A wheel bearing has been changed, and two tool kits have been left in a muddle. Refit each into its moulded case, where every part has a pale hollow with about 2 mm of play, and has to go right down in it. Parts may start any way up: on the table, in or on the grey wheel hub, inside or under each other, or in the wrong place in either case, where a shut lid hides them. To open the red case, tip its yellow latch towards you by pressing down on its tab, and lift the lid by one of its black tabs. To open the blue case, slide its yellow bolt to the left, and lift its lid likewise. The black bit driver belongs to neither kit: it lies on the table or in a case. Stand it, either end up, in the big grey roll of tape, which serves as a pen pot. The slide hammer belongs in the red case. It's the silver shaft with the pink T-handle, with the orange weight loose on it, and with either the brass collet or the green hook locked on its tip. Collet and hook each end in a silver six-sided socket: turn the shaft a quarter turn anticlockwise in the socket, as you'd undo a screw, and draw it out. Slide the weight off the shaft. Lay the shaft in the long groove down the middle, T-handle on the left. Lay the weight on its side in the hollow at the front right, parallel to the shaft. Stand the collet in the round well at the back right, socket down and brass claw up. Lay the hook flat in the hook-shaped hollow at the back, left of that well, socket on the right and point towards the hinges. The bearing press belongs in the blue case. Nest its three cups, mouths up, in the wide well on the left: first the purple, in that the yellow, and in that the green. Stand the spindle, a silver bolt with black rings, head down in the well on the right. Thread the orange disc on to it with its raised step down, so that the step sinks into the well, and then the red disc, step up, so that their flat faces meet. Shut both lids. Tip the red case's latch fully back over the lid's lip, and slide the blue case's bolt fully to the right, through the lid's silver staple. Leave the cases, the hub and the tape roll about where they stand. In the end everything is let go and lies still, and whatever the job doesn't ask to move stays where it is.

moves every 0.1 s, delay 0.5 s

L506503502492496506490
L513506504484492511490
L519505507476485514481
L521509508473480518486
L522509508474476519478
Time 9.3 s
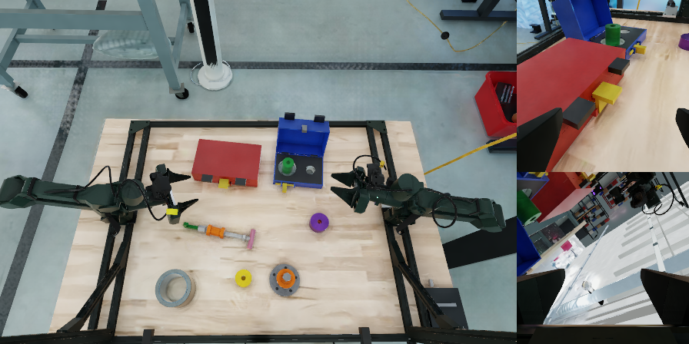C564 R553708343404502527477441422080 L448727345588532536537502407080

L521509507476474519485
L521508507479472518479
L520508508481470518486
L519508507485469518479
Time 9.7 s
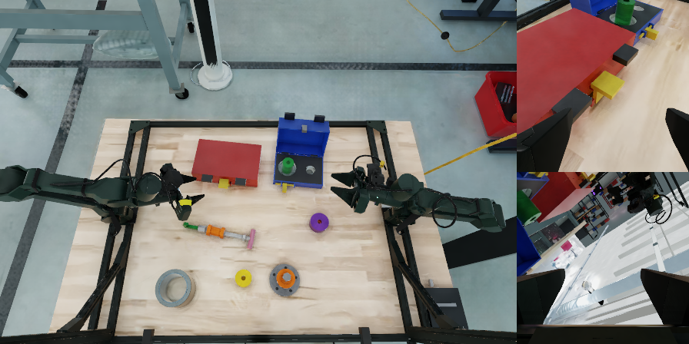C564 R553708343404502527477441422080 L455730348568563538559484421056

L519507507488468518486
L515506505492474515486
L511504505495480511492
L505502502498490505495
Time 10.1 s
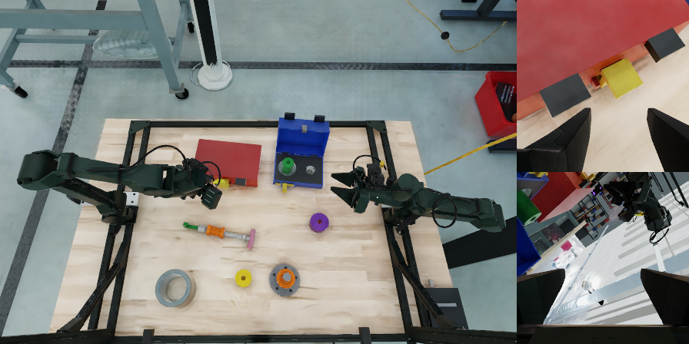C564 R553708343404502527477441422080 L462733350538585537585484450032

L502500501499496501500
hold
hold
hold
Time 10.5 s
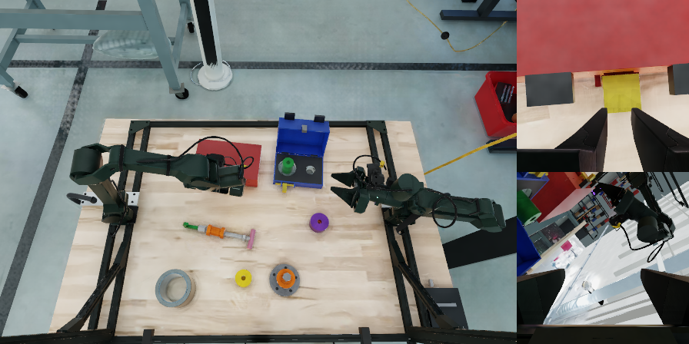C564 R553708343404502527477441422080 L468736353504594533599500488013

hold
L502508502502500500500
L503517504503501500500
L500518500
L499514495
L500512491
L499513491
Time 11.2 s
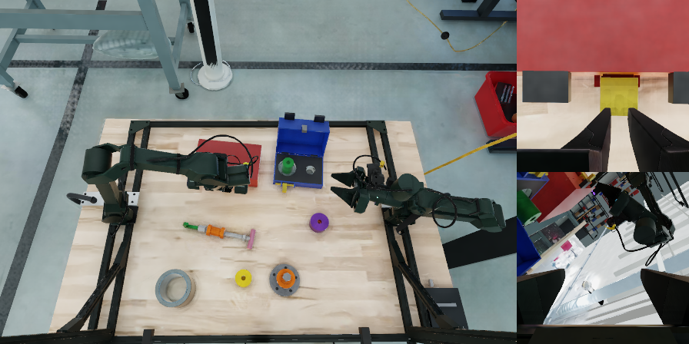C564 R553708343404502527477441422080 L469737353503594534599501490012

L498514492
L498514494
L499509497
L499503499
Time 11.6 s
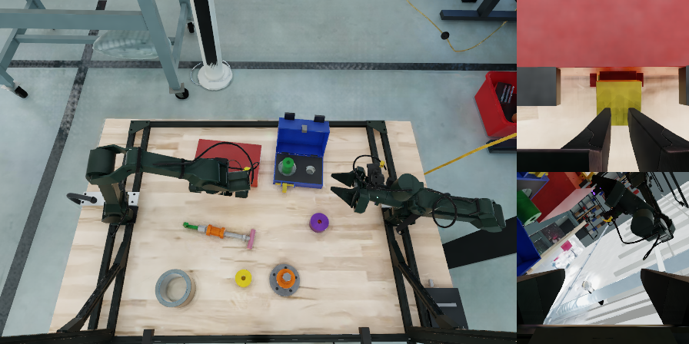C564 R553708343404502527477441422080 L469744351503594535599501488012

hold
hold
hold
hold
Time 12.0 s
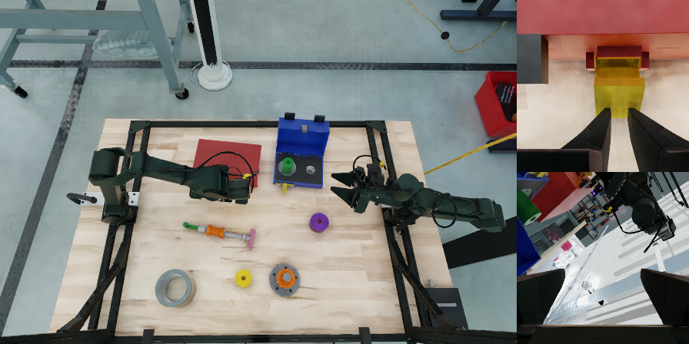C564 R553708343404502527477441422080 L469747349503594535599501488012

L498487497502500500506
L495474495503499500506
L479465504514499498540
L464464515525499497540
L466477517525500497528
L474492512518501497509
L486500506509500499500
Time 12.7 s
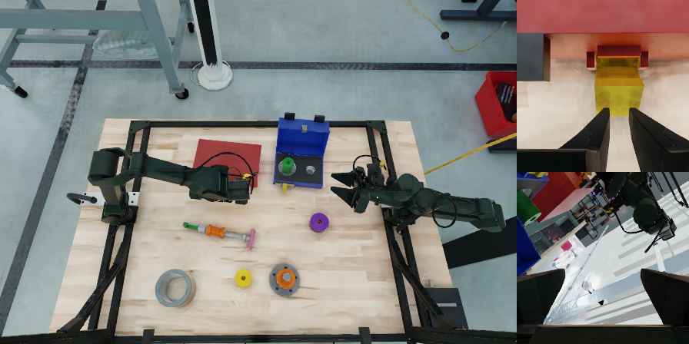C564 R553708343404502527477441422080 L466741348503592540599501489023

L496500502503500500500
hold
hold
hold
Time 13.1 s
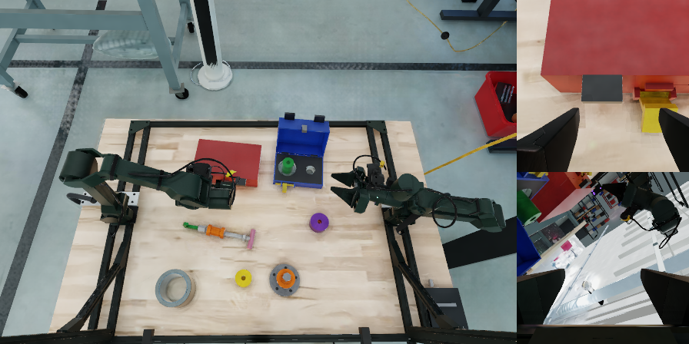C564 R553708343404502527477441422080 L455733354506577564599501489057

hold
L501507506
L501515512
L501518514
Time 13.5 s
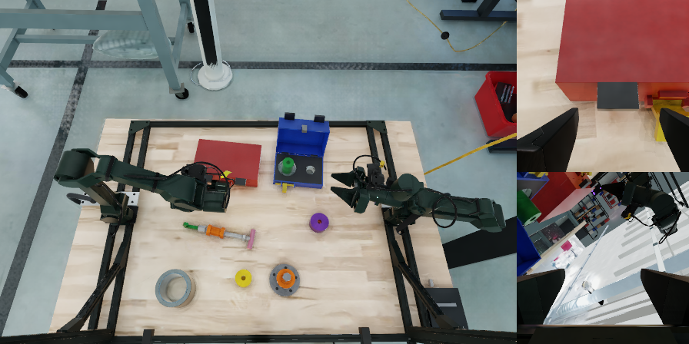C564 R553708343404502527477441422080 L454733354506576565599501490057

L501517512499500499500
L501509507499500499495
L500504502500500500495
L500500499500500500494
L500500500500500500494
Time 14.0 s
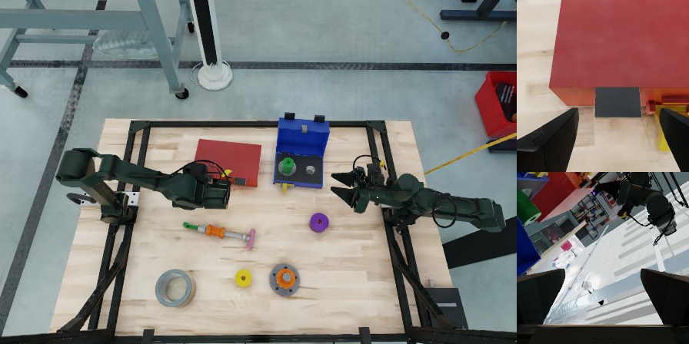C564 R553708343404502527477441422080 L455738358506576565599501489057

L500500500500500500494
L500500500500500500494
L500500500500500500494
L500500500500500500494
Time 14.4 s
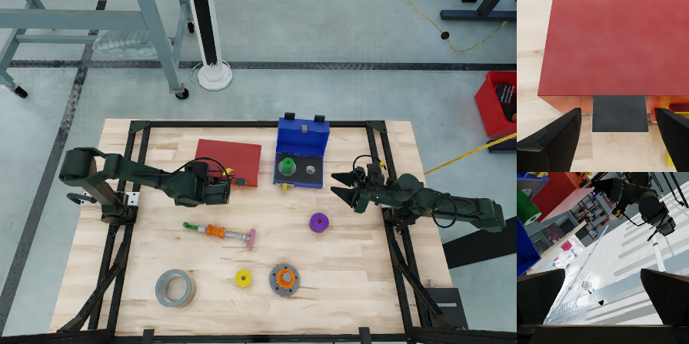C564 R553708343404502527477441422080 L455740359507576564599501489051

L500500500500500500494
L500500500500500500494
L500500500500500500494
L500500500500500500494
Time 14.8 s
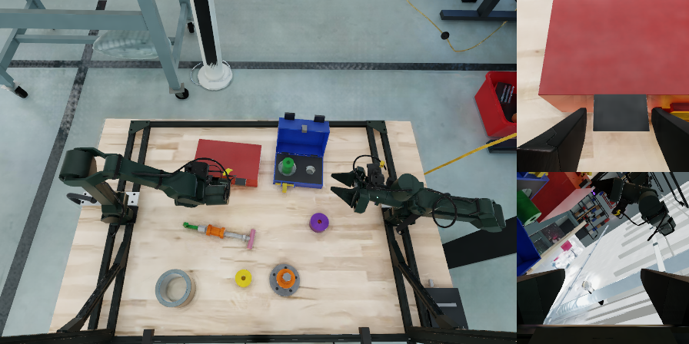C564 R553708343404502527477441422080 L455740359507576564599501489043

L500500500500500500494
L500500500500500500495
L500489502499500500495
L500478504498500500507
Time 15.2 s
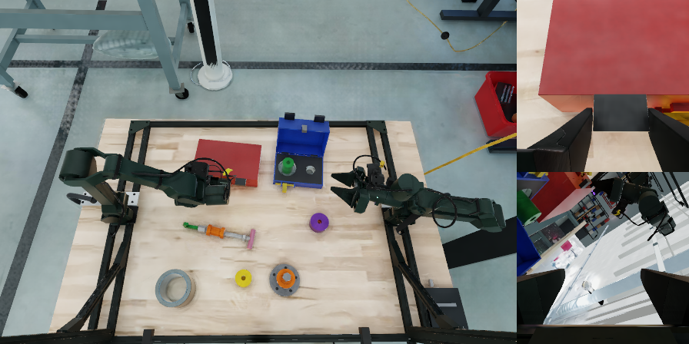C564 R553708343404502527477441422080 L455740359507576564599501489036

L502470507497500500500
L501469510497500500500
L501470513497500500500
L502471515497500500500
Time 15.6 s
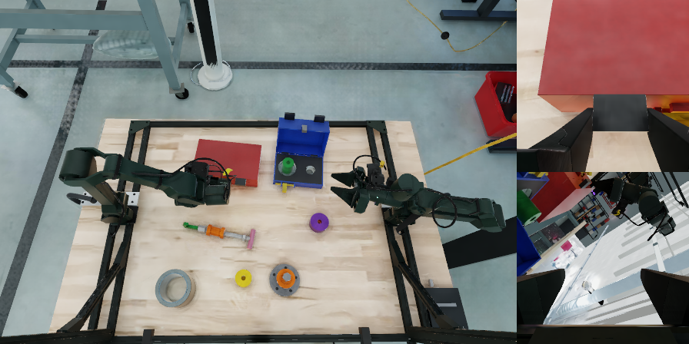C564 R553708343404502527477441422080 L455739359507577564599500489036

L502473518497500501500
L502473520497500501500
L502475522497500500500
L503477524497500500500
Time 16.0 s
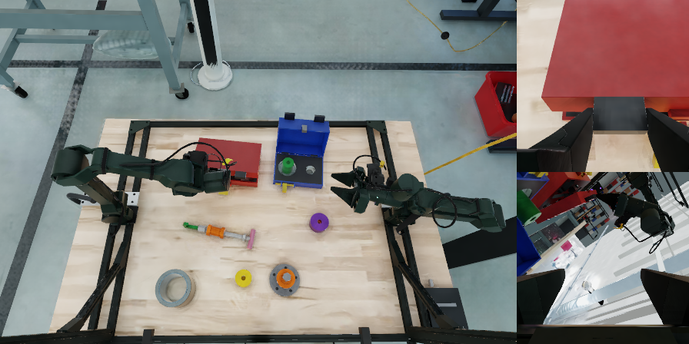C564 R553708343404502527477441422080 L455726364506580560599500489036

L503480526
L503482527497500501500
L502485528497500501500
L503487529497500500500
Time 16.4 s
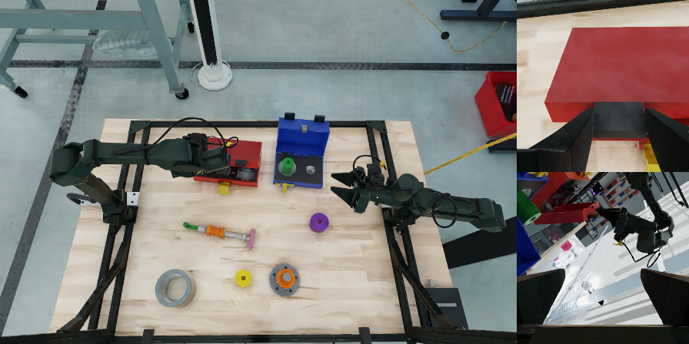C564 R553708343404502527477441422080 L456717371506583556599501489036

L503489531497500500500
L503492531497500501500
L503495531497500501500
L503498532497500501500
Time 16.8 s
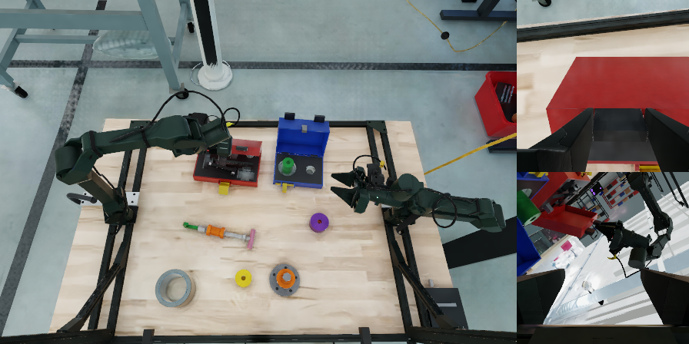C564 R553708343404502527477441422080 L457710381505585552599501489036

L503501532497500501500
L503504531496500501500
L502506525497500501500
L502506520
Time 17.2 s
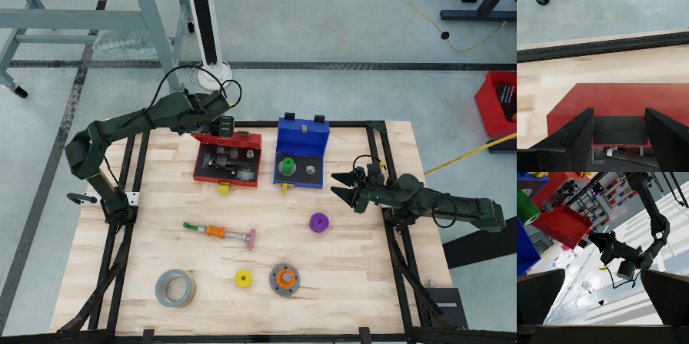C564 R553708343404502527477441422080 L459706395505587549599500489036

L501506516498500501500
L501507514
L501507512
L501507511498500501500
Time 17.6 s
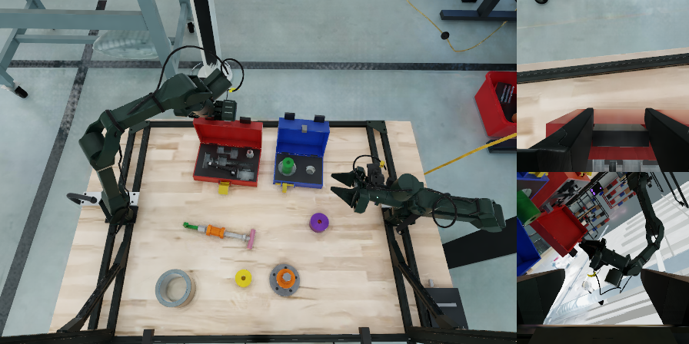C564 R553708343404502527477441422080 L460707406505589545599499489036

L500505507
L500504502
L500503499499500500516
L499502498499500501516
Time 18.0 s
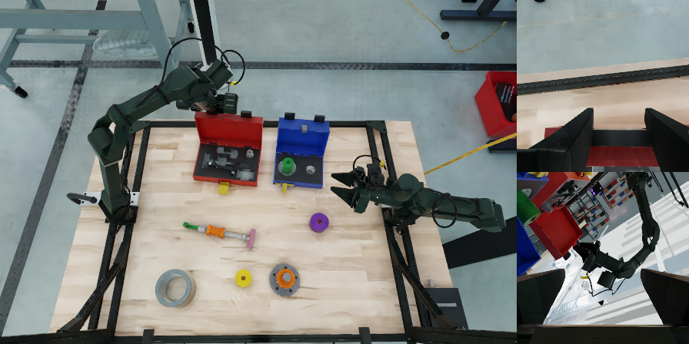C564 R553708343404502527477441422080 L461708412505589544599500489036

L500501499500500501511
hold
hold
hold
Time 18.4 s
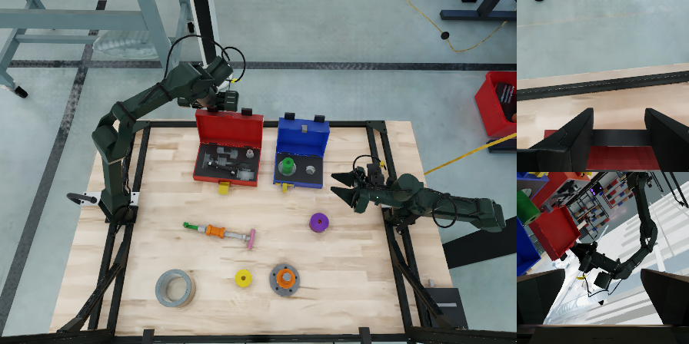C564 R553708343404502527477441422080 L461710414505590543599500489040

hold
R486497498510499496486 L499490494
R473495497521497492486 L498479489
R458492496532496490470 L512490477497499501500
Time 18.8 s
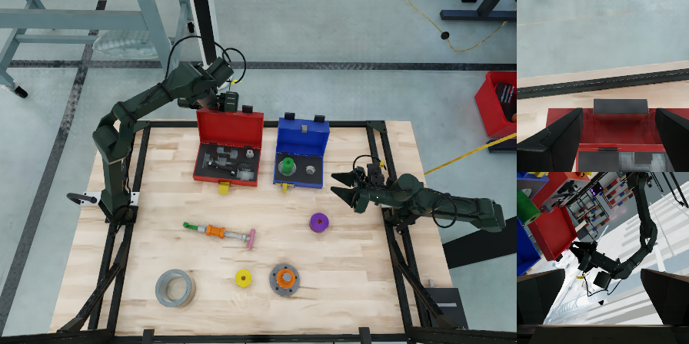C564 R553708343404502527477441422080 L461710413504590543599501489051

R467495497524498492477 L513502483497498501500
R457495495530497491486 L521513477496498502500
R448508501530502493494 L528522473495497503495
R442513504530506498495 L537533465494496504495
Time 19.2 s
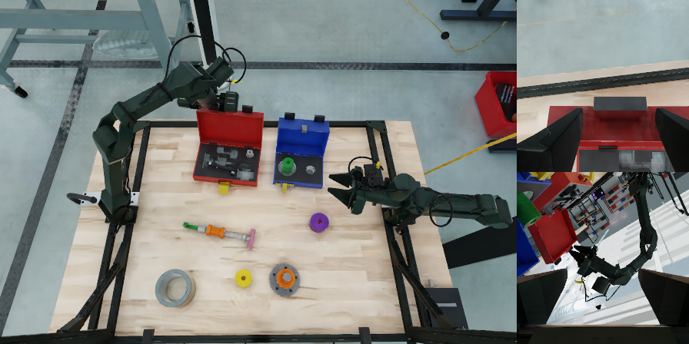C564 R546707342403504525475459412062 L461706410503591542599501489051

R459515505518507501500 L538537467498497504494
R473512504509506501500 L538536469502499503494
R488506502504503501500 L537535471508502498494
R496501500 L535534474512504493495
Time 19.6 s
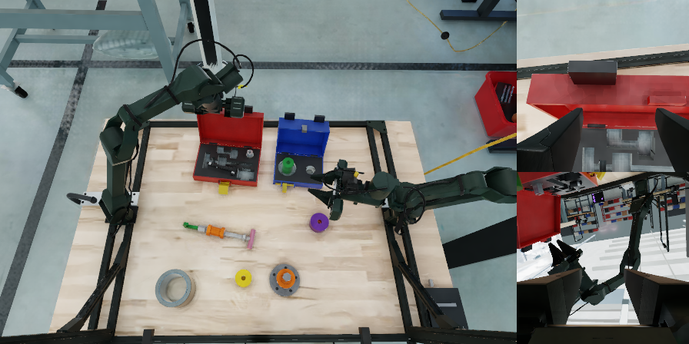C564 R530709341403508523476498403043 L469710402500593537600504492050

L525525482511504493500
L516515489508504494500
L506506496504502497500
L502502498
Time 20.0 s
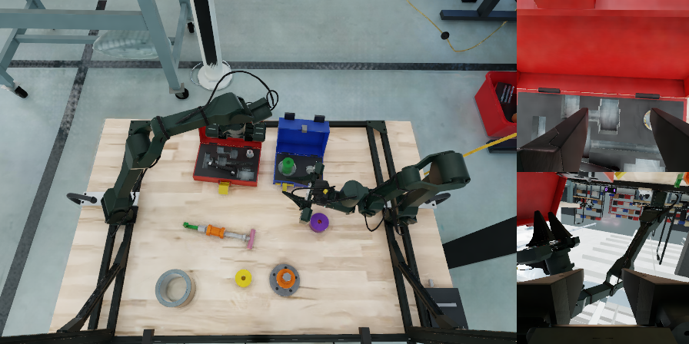C564 R517714343405500532468513406040 L485727388498591541600506493041

hold
hold
hold
hold
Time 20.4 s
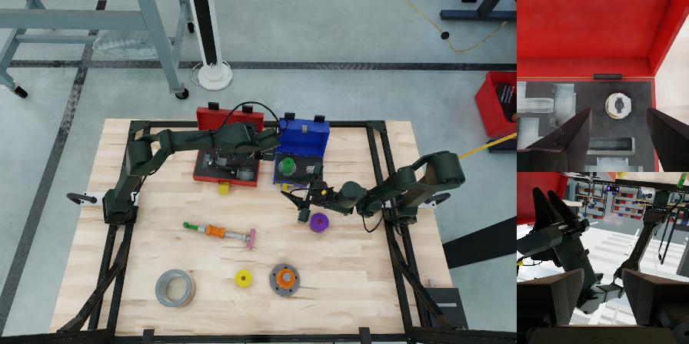C564 R517714343405501532468513406040 L491733384506586550599500489039

hold
L501507502
L501514504500499500500
L501519505
L501520505500498500500
L501518505
L501516505
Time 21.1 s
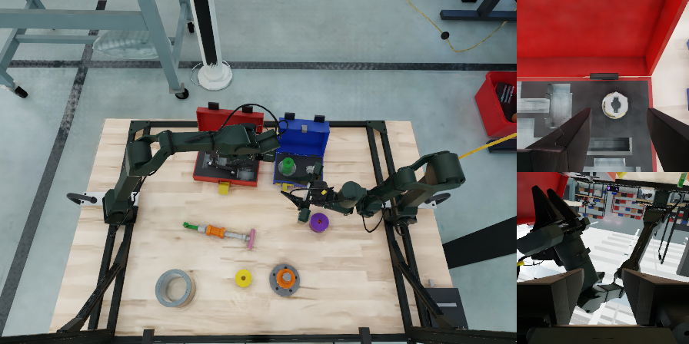C564 R517714343405501532469513406040 L491734384506586550599500489039

L501509502500500500461
L500504501500500500461
L499501500500500500474
L499501500500500500481
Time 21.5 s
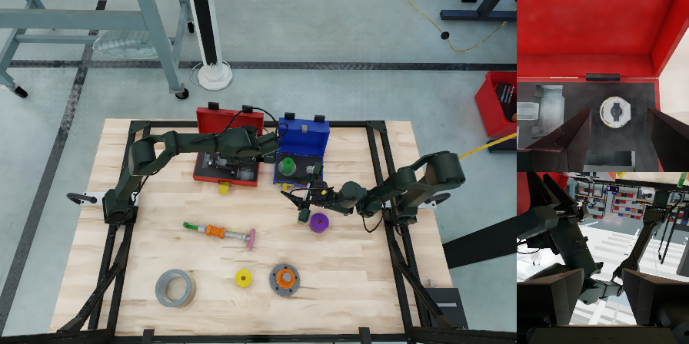C564 R517714343405501532469513406040 L492741386505586550600500491039

L500501499500500500481
L500501499500500501481
hold
hold
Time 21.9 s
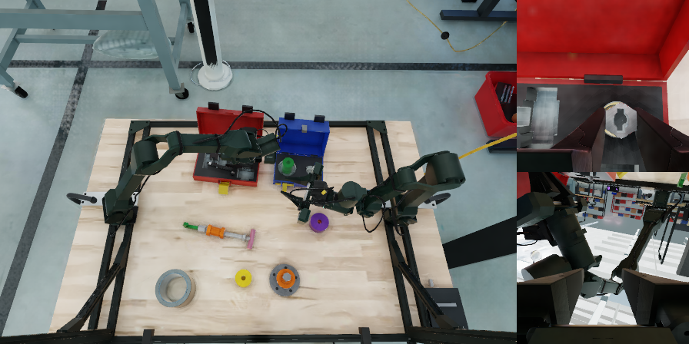C564 R517714343405501532469513406040 L492743387505586550600500491020

hold
hold
R487499503504501499500 L500492500
R474498505508501498500 L499483500
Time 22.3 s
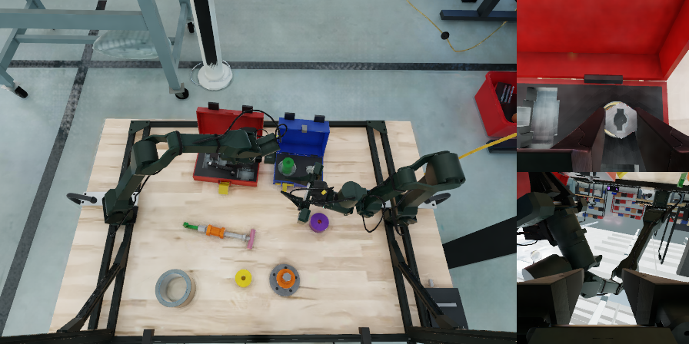C564 R517714343405501532469513406040 L492743387504586550600500491020

R458495508513501497500 L499472500
R449495510516502497500 L500464499
R458495507513502498500 L496466487500504489490
R472497505509501498500 L492469476501507478490
R488499503504501499500 L489475465502511470490
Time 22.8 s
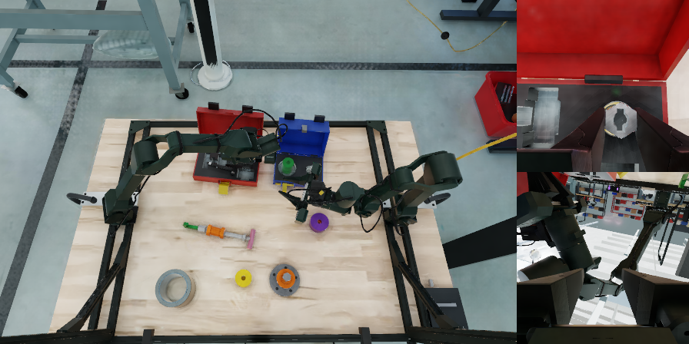C564 R512713344405500533468519407040 L491741387504586550600501491020

R496500502 L489475460503513466490
L486477458503515464490
L486476458503515464490
L486476459504515464490
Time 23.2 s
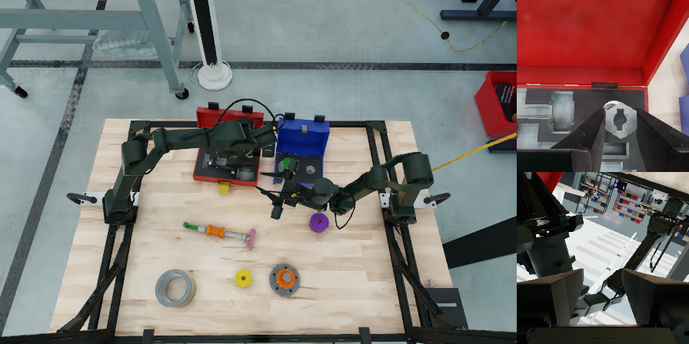C564 R496712346406497534468536412040 L489726380524583550597481485020

L486476458505516465490
L488480466504513472490
L490484475503510479490
L495492488501505489490
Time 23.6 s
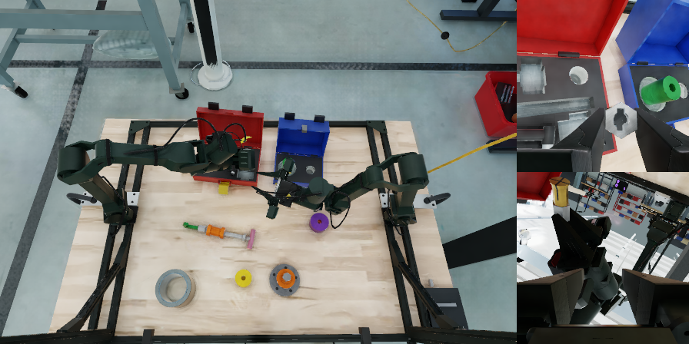C564 R495712347406497534468537413040 L484717364569557545572440466020

L499497495500502496490
hold
hold
hold
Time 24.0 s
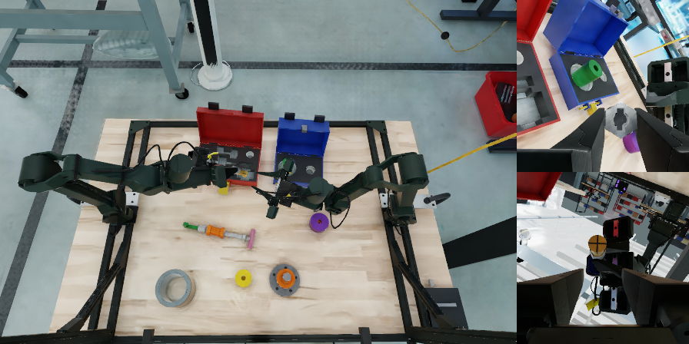C564 R495712347406497534468537413040 L481709352590526534541422453020

hold
R493501502
R486502505501501501500
R482501507
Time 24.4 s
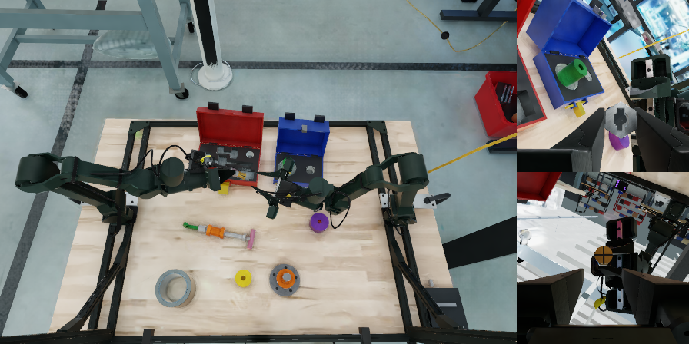C564 R495712347406497534468537413040 L481709351591525533539421452020

R481500507
R483498507
R484498506
R491499503500500500460
R497500501500500500460
R499501499500500500473
